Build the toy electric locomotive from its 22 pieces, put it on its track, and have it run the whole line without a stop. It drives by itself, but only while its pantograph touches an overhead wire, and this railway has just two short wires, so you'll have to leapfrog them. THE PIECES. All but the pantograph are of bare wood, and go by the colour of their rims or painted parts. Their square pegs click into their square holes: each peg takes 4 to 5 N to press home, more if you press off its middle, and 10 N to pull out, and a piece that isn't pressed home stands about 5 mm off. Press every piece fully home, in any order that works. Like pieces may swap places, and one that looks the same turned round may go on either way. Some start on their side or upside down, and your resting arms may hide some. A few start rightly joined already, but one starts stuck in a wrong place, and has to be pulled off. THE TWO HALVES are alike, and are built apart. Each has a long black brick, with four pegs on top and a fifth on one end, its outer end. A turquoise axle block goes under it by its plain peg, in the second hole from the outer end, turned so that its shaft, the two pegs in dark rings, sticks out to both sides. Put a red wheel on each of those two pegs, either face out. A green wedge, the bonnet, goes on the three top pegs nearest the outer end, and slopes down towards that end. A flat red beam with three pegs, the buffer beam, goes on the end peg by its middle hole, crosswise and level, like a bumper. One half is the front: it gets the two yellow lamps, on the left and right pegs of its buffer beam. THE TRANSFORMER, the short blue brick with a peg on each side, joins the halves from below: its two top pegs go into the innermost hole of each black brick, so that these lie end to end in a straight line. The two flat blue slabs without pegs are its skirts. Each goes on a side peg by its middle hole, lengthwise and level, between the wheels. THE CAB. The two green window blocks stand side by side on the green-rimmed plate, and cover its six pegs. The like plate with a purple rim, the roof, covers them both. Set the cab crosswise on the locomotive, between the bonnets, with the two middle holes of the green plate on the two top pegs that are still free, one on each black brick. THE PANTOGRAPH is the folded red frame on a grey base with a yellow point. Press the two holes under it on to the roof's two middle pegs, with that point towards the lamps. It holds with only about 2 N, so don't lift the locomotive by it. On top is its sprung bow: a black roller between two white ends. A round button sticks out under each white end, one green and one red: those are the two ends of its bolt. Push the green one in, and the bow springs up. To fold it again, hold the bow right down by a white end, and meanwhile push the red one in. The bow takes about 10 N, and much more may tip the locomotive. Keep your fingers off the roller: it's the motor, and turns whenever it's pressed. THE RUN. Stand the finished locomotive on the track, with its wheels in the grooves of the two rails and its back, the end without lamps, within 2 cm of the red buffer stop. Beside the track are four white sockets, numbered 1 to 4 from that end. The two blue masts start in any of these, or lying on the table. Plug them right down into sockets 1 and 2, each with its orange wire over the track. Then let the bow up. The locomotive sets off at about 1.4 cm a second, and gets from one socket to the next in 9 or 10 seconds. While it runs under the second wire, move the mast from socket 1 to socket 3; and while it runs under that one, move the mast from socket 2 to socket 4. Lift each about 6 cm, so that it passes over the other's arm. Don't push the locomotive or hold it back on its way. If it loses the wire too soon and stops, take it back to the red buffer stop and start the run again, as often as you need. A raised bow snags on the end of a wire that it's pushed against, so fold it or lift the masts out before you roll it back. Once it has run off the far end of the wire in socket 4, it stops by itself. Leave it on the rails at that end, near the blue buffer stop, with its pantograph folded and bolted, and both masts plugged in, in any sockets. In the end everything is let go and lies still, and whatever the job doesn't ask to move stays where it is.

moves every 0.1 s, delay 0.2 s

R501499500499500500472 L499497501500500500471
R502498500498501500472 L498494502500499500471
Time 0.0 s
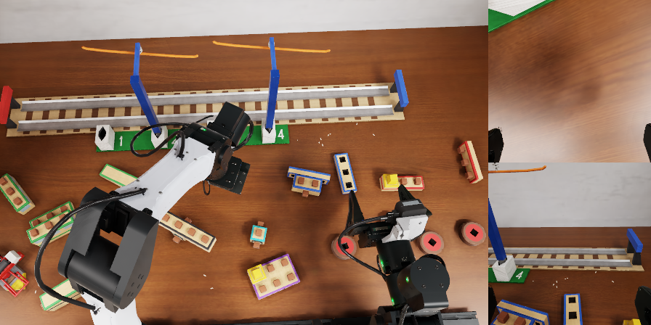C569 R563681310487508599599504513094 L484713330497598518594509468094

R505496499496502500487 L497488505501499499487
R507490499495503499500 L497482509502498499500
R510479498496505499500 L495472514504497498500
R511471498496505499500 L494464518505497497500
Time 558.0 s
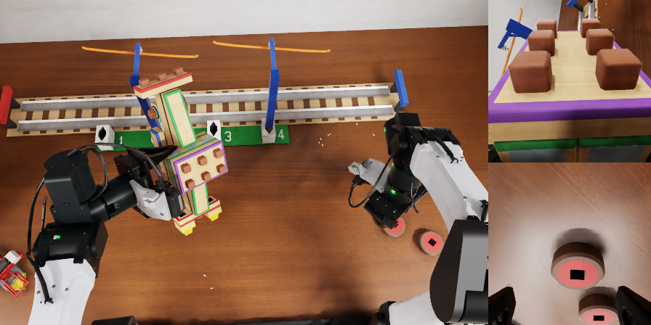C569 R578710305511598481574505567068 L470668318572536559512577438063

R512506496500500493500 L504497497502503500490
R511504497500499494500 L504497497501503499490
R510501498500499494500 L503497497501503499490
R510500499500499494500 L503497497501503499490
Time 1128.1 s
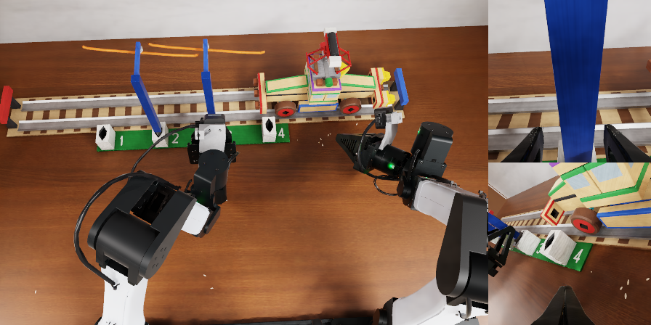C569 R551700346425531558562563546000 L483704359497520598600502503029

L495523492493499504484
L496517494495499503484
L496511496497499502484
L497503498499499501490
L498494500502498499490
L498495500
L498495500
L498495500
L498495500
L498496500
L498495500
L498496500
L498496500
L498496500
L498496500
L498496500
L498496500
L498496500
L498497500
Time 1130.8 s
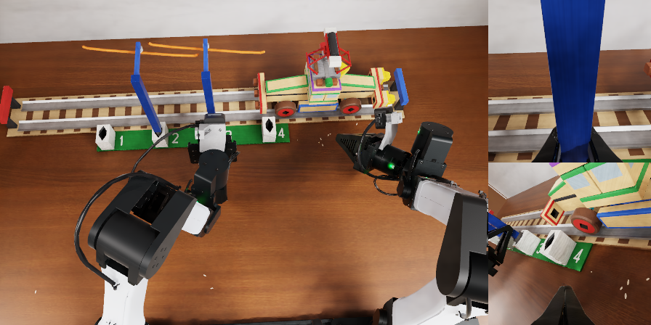C569 R551700346425531558562563546000 L483704359497519598600501503016

L499498500
L498498500
L501477503507500497490
L503457505513500494490
L503447504512500494490
L502440504510500495490
L501437502508501495490
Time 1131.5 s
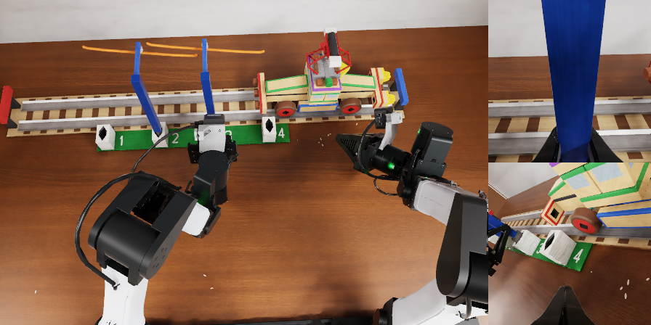C569 R551700346425531558562563546000 L483702359497517599600500503016

L500443499507501496490
L501459499503501498490
L501481500498502501490
L492498492494502503490
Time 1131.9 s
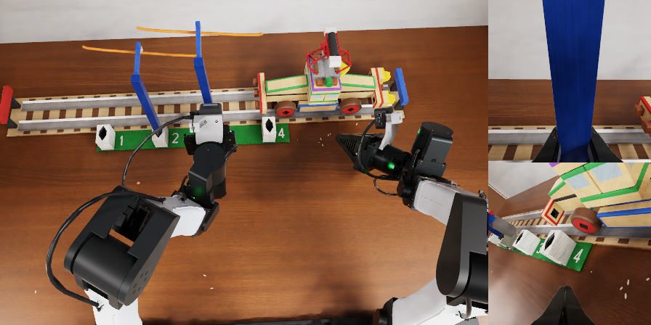C569 R551700346425531558562563546000 L482687359496511599600497504016

L482502483494503503490
L483497484496503501490
L477498485497503501490
L474501485497504501490
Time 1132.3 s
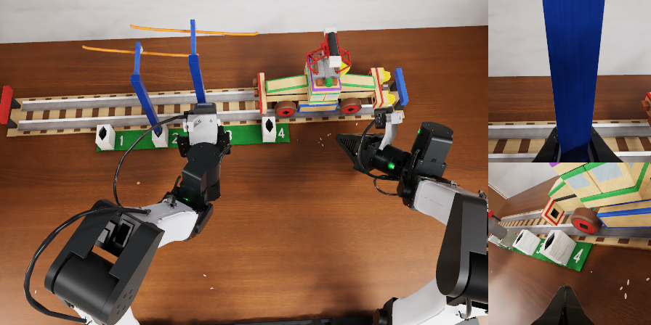C569 R551700346425531558562563546000 L478686356495515599600500505016

L472504484496504502490
L470501487497505502490
L470498489499506501490
L473499490499507501490
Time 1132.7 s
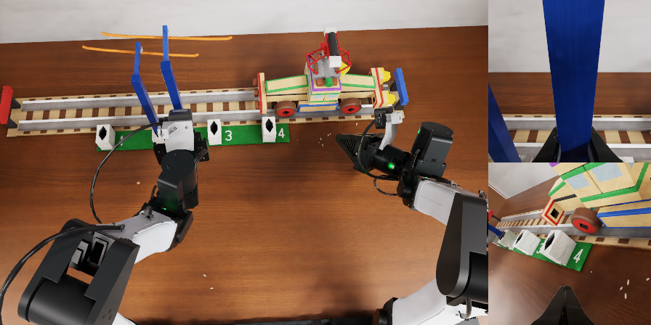C569 R551700346425531558562563546000 L467685352492517598600500508016

L473502491499508501490
L473502492499509501490
L477503492499509501490
L478500499499509501490
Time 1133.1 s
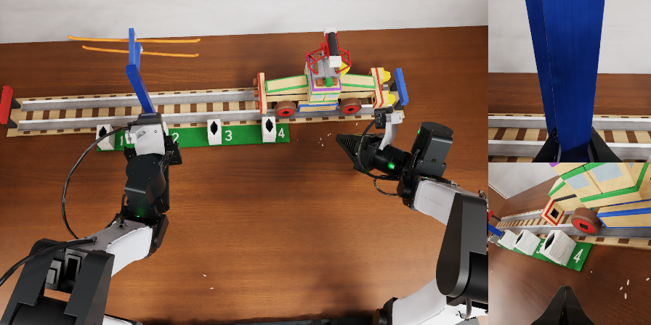C569 R551700346425531558562563546000 L453684349491516598600500509016

L478499506500510501490
L477497510501509501490
L475498512501509501490
L475500514501510501490
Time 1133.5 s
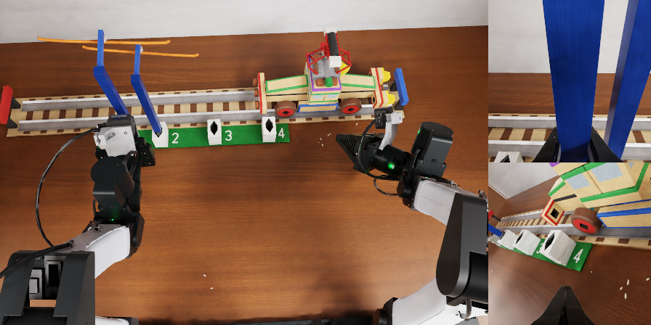C569 R551700346425531558562563546000 L439684349491516598600501509016

L477503514500510501490
L479506518501510501490
L483508521502510501490
L491508518501510501490
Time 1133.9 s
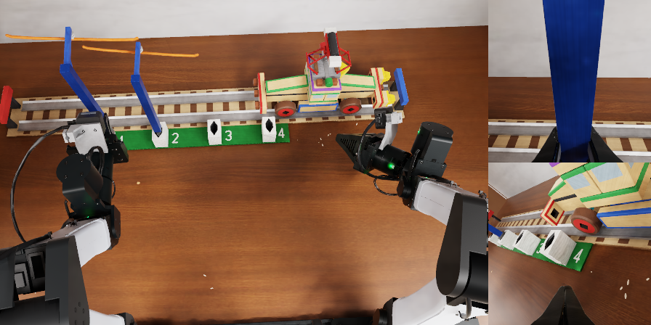C569 R551700346425531558562563546000 L426684351490514599600501510016

L495509515500509501490
L496508514500509501490
L498505512500508501490
L499505510500507501490
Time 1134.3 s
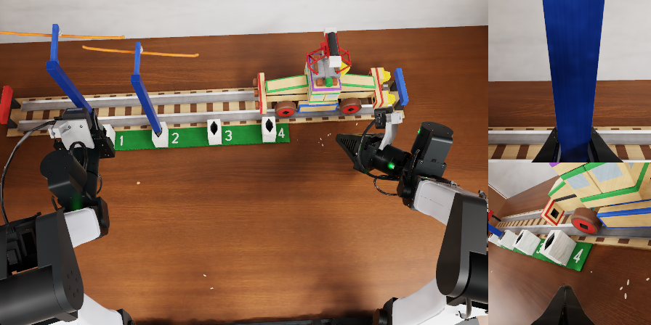C569 R551700346425531558562563546000 L419686355493512599600501507016

L502504509500506501490
L502504509500506500490
L502505507499506500490
L503508504498505499490
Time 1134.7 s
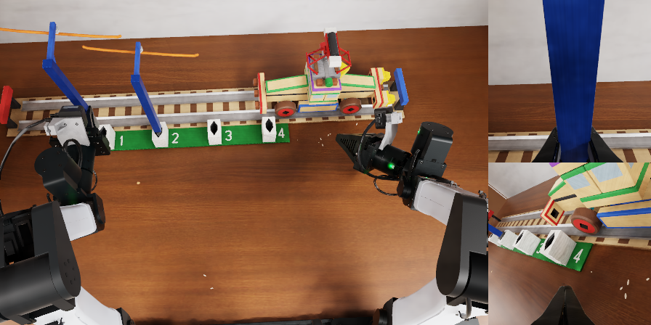C569 R551700346425531558562563546000 L417686357494511599600502506016

L505510503497505499490
L506513501496504498490
L506515500496504498490
L506510500497504498490
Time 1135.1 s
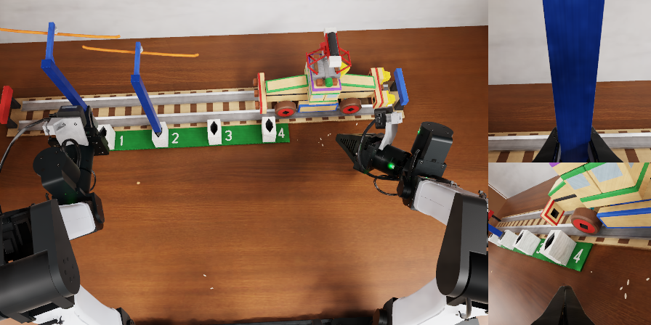C569 R551700346425531558562563546000 L417687357494511599600502506016

L507506500498504499490
L507506500498504499490
L507507500498504499490
L507507500498504499490
L507507500498504499490
L507507500497504499490
L506507500497504499490
L506507500498504499490
L506505500498504499490
L506505500498504499490
L506505500498504499490
L506505500498504499490
L506505500498504499490
L505503500499503499490
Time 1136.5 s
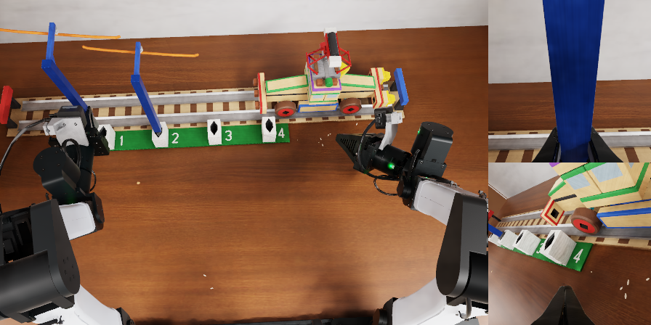C569 R551700346425531558562563546000 L417687357495512599600502505016

L503502500
L502502500
L501502500
hold
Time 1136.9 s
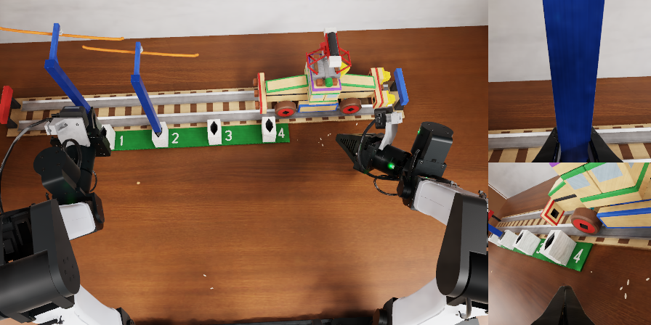C569 R551700346425531558562563546000 L418688357497513599600501503016

hold
hold
L500502500
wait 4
L500513499496501500490
L501525499491501501490
L501525499492501501490
L499517499495500501490
L499508500
L499508500498500501490
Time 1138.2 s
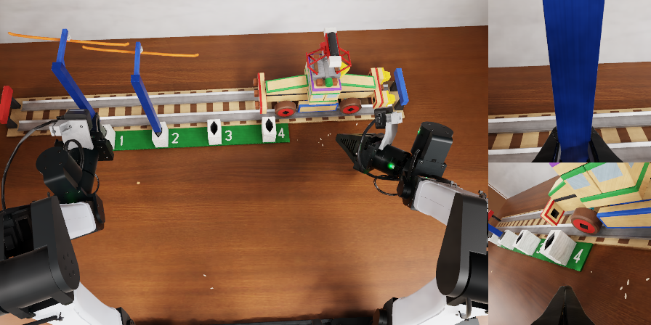C569 R551700346425531558562563546000 L419693356499519598600501501016

L499512499497500500490
L500515499496500500490
L501521494495500497490
L502527489495500495490
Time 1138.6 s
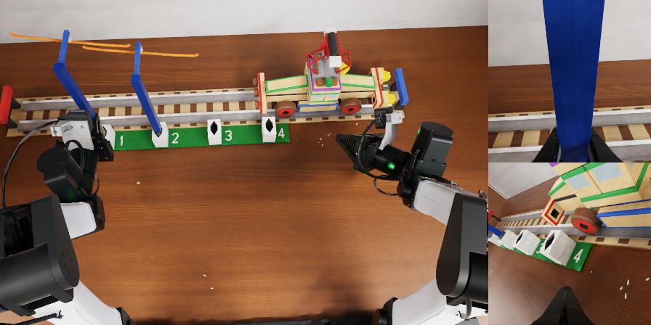C569 R551700346425531558562563546000 L418694356498520598600502501016

L504541484492500494490
L505554479489500493490
L505555479487499493490
L506566479482499492490
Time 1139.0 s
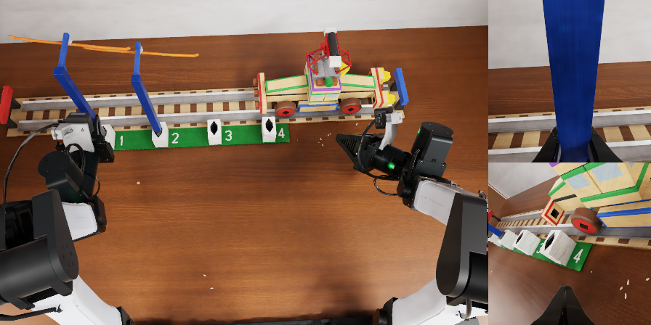C569 R551700346425531558562563546000 L418695356499516599600502501016

L506577478478499492490
L506576479478499492490
L506568481482499491490
L506560483486499490490
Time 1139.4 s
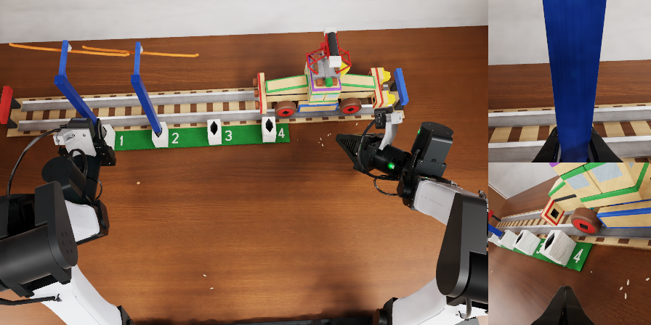C569 R551700346425531558562563546000 L418700355498516599600500502016

L505554485487500495490
L505549487487501500490
L505553485484500497490
L506559482482500494490
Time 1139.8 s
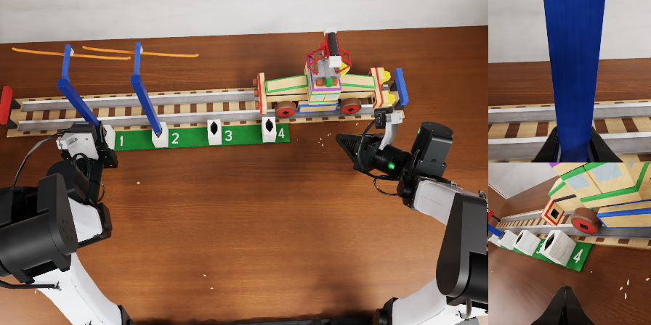C569 R551700346425531558562563546000 L418702356498513599600500501016

L505555484483500494526
L505551485484500495526
L504544487486500496520
L503523490492499498500
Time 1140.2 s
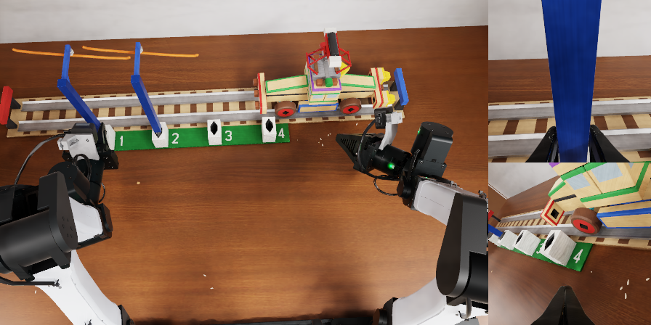C569 R551700346425531558562563546000 L418705355499516599600499501031

L503519481492499498500
L503517472493499498500
L502505460495500499500
L501491454497500499500
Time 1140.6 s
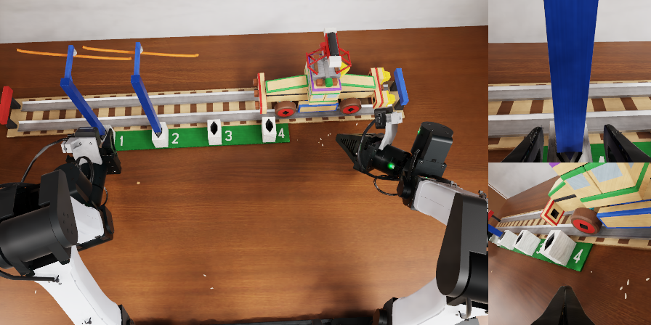C569 R551700346425531558562563546000 L419709353499520598600498501041

L502479460499500500500
L504475469500501500500
L505482477499501500500
L504490481498501500500
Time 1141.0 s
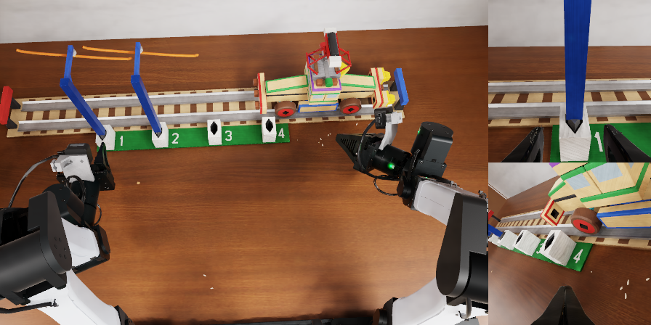C569 R551700346425531558562563546000 L418700342498517599600499502041

L504504486495500499500
L503514488494500498500
L503519490493500498500
L503521490493500498500
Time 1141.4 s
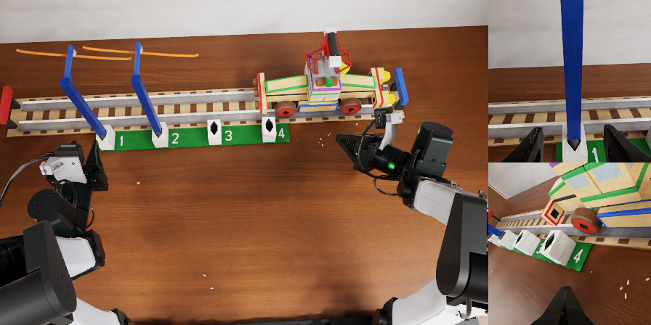C569 R551700346425531558562563546000 L418691339498511599600501502041

L503520491493500498500
L503520491493499498500
L503520491493499497500
L502520491493499497500
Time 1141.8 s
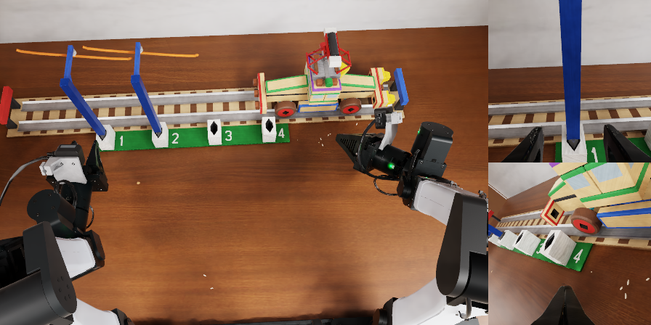C569 R551700346425531558562563546000 L418691339499511599600501501041

L502520491493499497500
L502520491493499497500
L502520491493499497500
L502520491493499497500
L502517493494499498500
L501511495496499499500
L500507497
L499505498
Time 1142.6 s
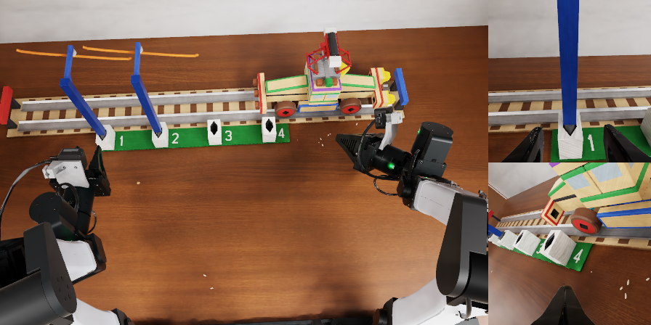C569 R551700346425531558562563546000 L419694337499516599600499501041

L499504499
L499503499
L499503499
L499502499
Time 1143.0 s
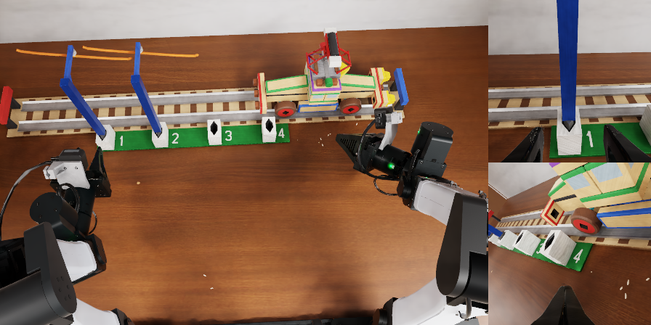C569 R551700346425531558562563546000 L419695337499517599600498501041

L499502499
L499502499
L499502499
L499502499
L499502499
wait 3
R502499502500501499500 L502500501499500500488
R503499504 L505499503498501499488
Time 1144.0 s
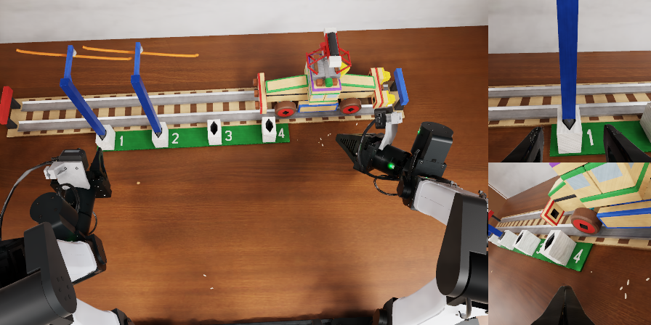C569 R551700346425531558562563546000 L419695337499517598600499501041

R507498508499504499500 L511495507498502498494
R510496513499506498500 L515490511499503498500
R515494519497509497500 L522484516498505497500
R519492524496511496500 L526478519497505497500
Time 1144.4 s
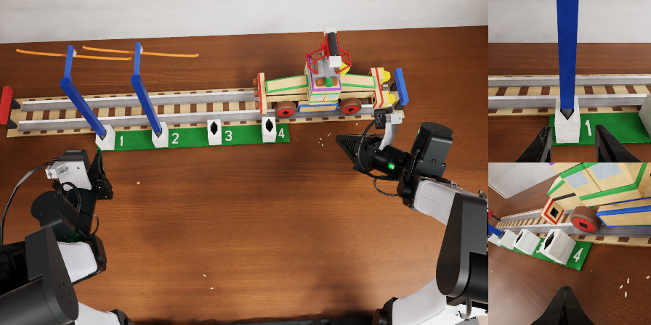C569 R551700346425532558563563545000 L420698336499523597600497501030

R524489527496513496500 L531470518497505497500
R527487529496515495500 L535465516497505496500
R527488527497514496500 L530467514499504496500
R531487527497516495500 L530465509499503497500
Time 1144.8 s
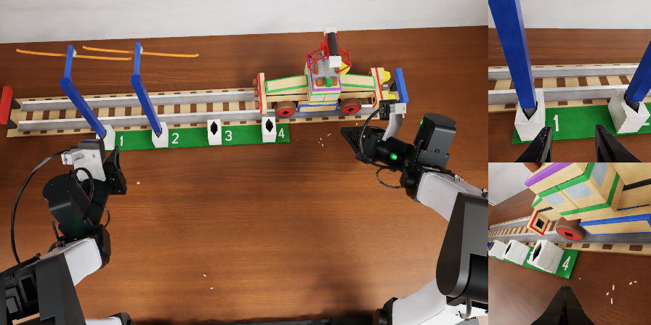C569 R555699351431537562567565536000 L431696338508535593600493495030

R533486526496517495500 L532468502496503497500
R536485527495518495500 L535464499497504497500
R529486521497514496500 L523465505502502498500
R533483521497516495500 L523466505502502498500
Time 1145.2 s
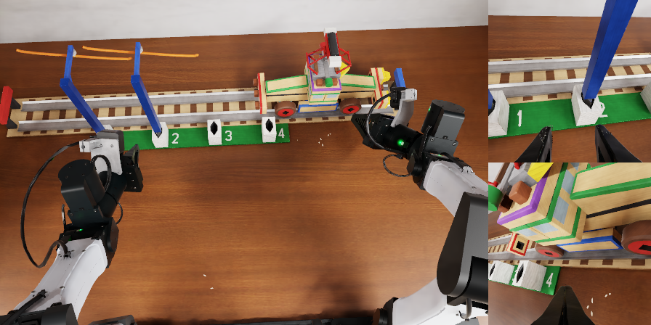C569 R561697357440544567573565523000 L442691337515545588599489489030

R537482522496519495500 L528469502499503499500
R537480522497518495500 L528468503500503499500
R538477521498519495500 L529462513505503500500
R539478517497519495500 L531465520507502501500
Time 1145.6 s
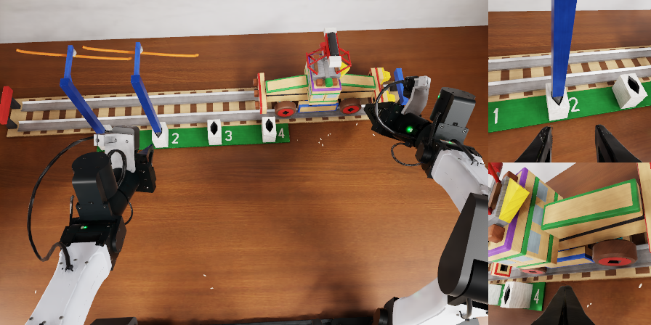C569 R568694362451550571577563508000 L451686335519550585598488484030

R540477516497519495500 L533469522507503501500
R539475515498519495500 L532476527506502501500
R538474513498518495500 L531479531507502501500
R537474511498518495500 L534479533509502501500
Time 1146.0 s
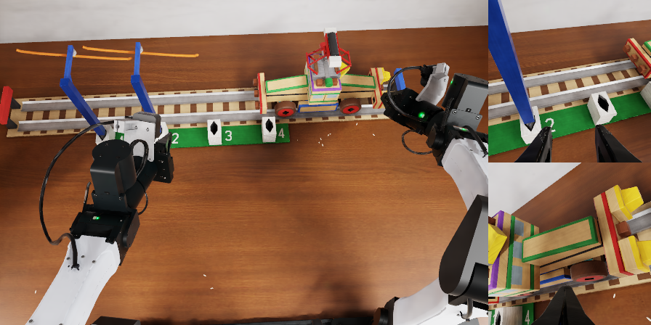C569 R577690366464556575579561492000 L462678338524546586597492478030

R531478509500515495500 L524483525507501500500
R525477509500513496500 L526486524507501500500
R520477508498512498500 L530486527508501500500
R518472511498512499500 L538486531509502500500
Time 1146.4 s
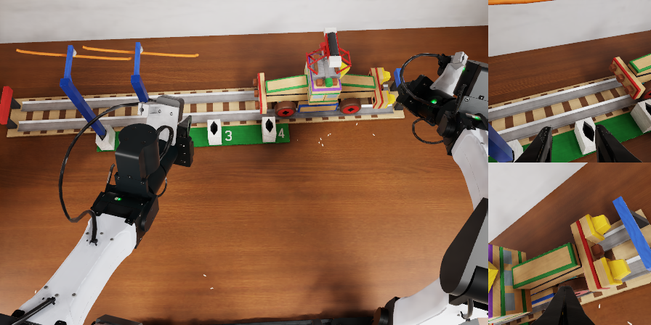C569 R584685369475560576579558479000 L471674346526540588596495474030

R515477511500510499500 L528490524507501500500
R506480512498508501500 L529492522507501500500
R497484511494507504500 L534491523508501500500
R491480516494507505500 L542492525509502500500
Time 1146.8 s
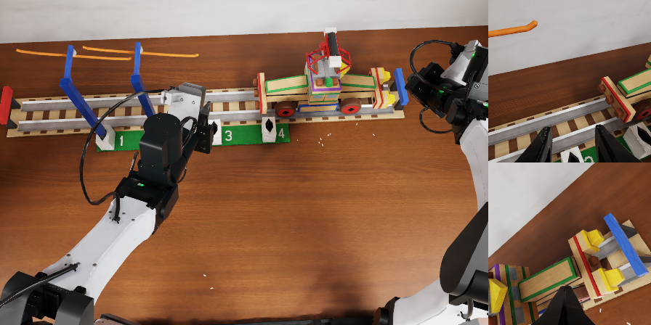C569 R587679370481563576576558471000 L480673353528534590596498471030

R492487515496505504500 L531494519507501500500
R485490513495504505500 L532497517507501500500
R477491512492503507500 L537496518508501499500
R468487514491502509500 L546498518509503499500
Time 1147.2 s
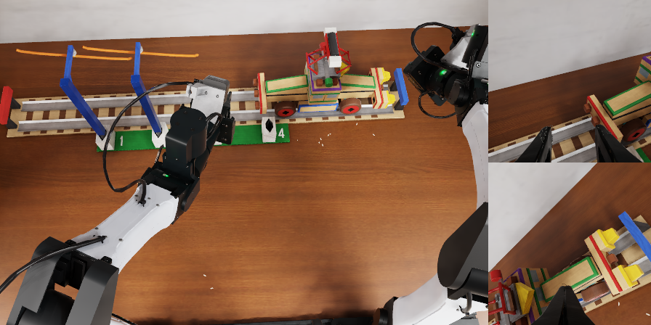C569 R583672373480566573571560465000 L490673358530527592595500469030

R476489513494502507500 L534500513506502500500
R477489510494503507500 L533502511506501500500
R473490506491503508500 L538500511508501498500
R464487507490502509500 L547502511508502498500
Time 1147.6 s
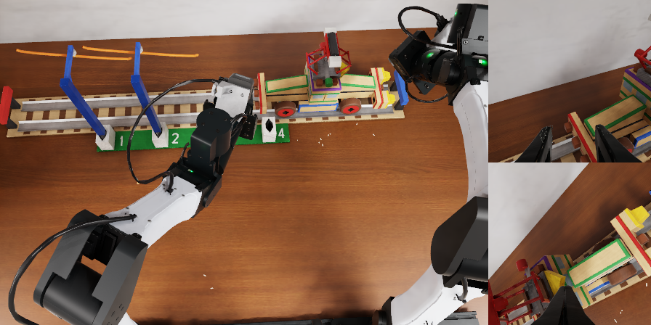C569 R574668375474570566566563459000 L501674362532520592594502467030

R473490508494501507500 L537506507505502499500
R475492505494502507500 L535506505505501498500
R475494501492502507500 L539505503507501497500
R468492500491502508500 L546508502507501497500
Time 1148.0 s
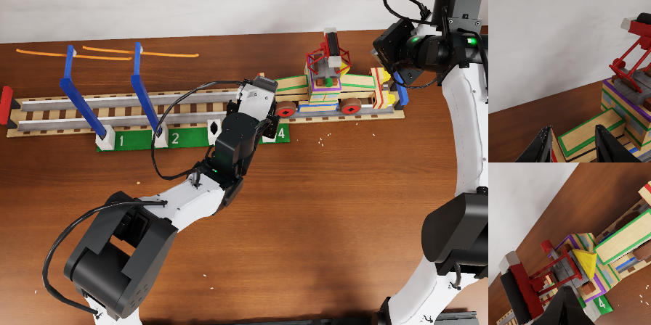C569 R563663375469574560561564453000 L513675364535513593593503464030

R474494502494501506500 L537511501504501499500
R477495501494501505500 L534512499504501498500
R479496498493501505500 L536509497506501496500
R479497499493501505500 L537511497506501496500
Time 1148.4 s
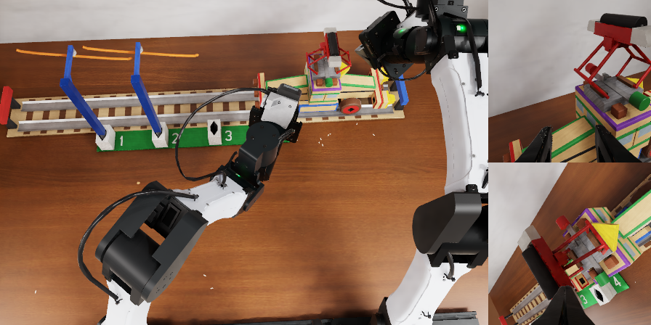C569 R554660373464576554556564447000 L524678363537506593593503463030

R480500500494501504500 L537516493504502498500
R485504501495501503500 L531514494504501498500
R488507501496501503500 L526510496504501498500
R492507502497501502500 L520507498503500498500
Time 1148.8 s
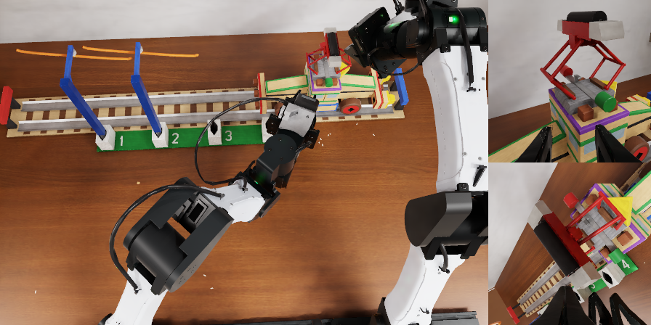C569 R548658371461578549553562443000 L534682361539499592592502461030

R495510502 L518506503
R497512502 L517504506
R497515502 L517504507
R498514499 L516505505501501499500
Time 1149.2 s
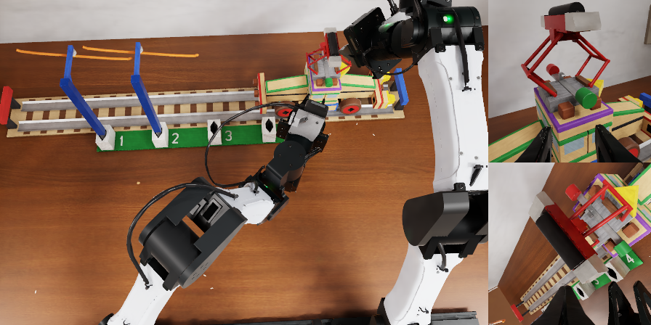C569 R546658371460578548552563442000 L538683361538496592592502462030

R498509499 L515507505
R498505499 L514507506
R498502499 L514506507
R498502499 L512505506
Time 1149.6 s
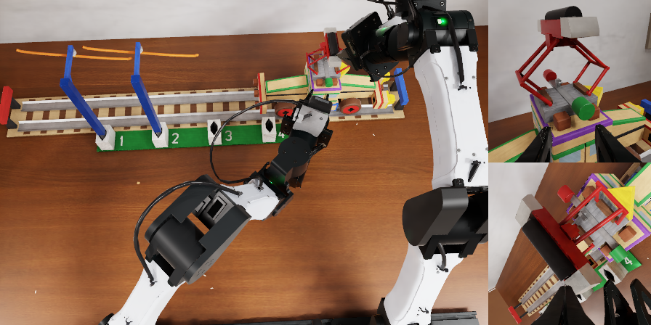C569 R546661371460579547551562440000 L540683363538495592593501462030

R498502499 L511505504
R498502499 L510506502
R498502499 L509506501
R498501499 L509507501
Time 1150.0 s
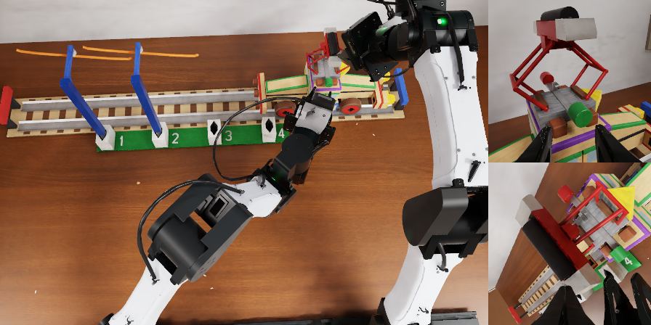C569 R546661371460579547551562440000 L541683364538495592593501462030

R498500499 L509507501
L509507501
L509507501
L509507501
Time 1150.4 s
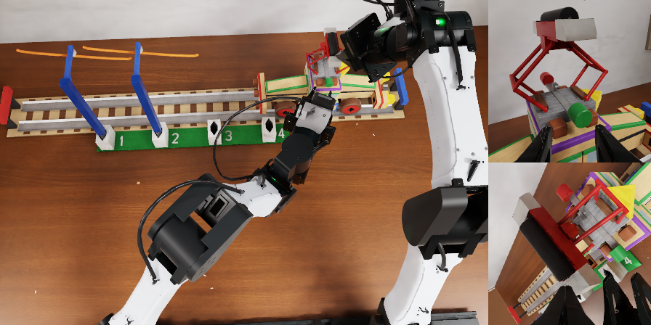C569 R546662371460579547552561440000 L542683364538495592593501462030

L507506500
L505503500
L504499499
L503498499
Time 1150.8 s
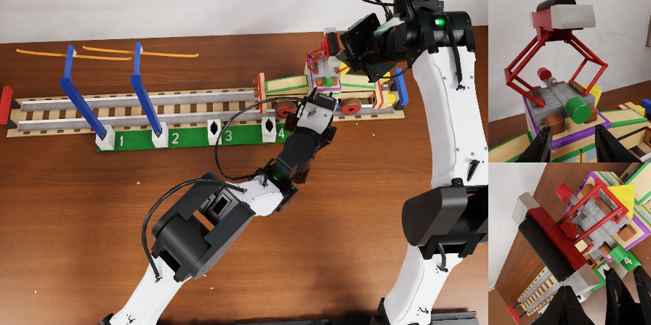C569 R546662371460579546552561440000 L542685365538495592593501462030

L503499498
L503499498
L503499499
R500498499 L503499499
L503499498
L503499499
R500497500 L503499499
R500497500 L503499499
R500497500 L504497500500502499500
R500498500 L506495502500503498500
R500497500 L506495504500503498500
R501498500 L506496506500503498500
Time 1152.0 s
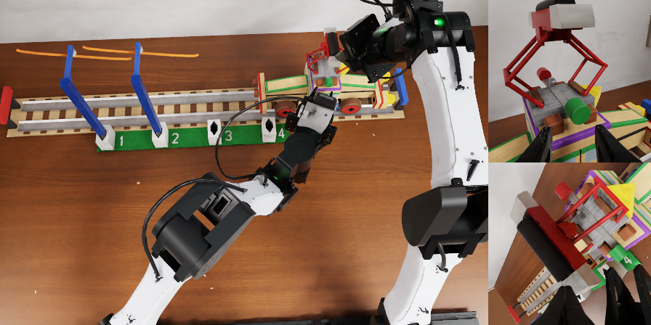C569 R546663371460579546552561440000 L543684365538495592592501462030

R501498500 L506499507
R501498500 L506501508
R501498500 L504501508
R501498500 L502500508
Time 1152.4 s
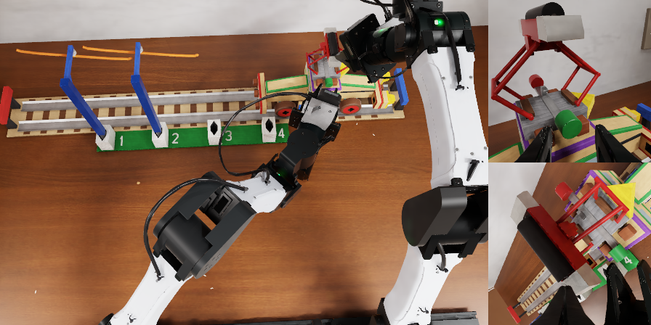C569 R546663371460579546552561440000 L545683367540495591592501460030

R501498500 L500500506
R501498500 L499500504
R501498500 L498500503
L498500503
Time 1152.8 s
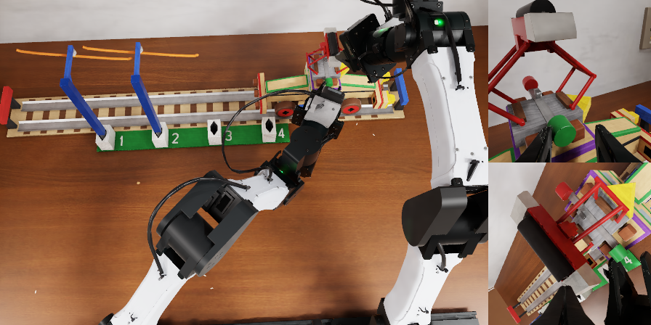C569 R546662371460579546552561440000 L547683368541495591591501459030

L498500503
L498500503
L498500503
L498500503
L498500503
L499500502
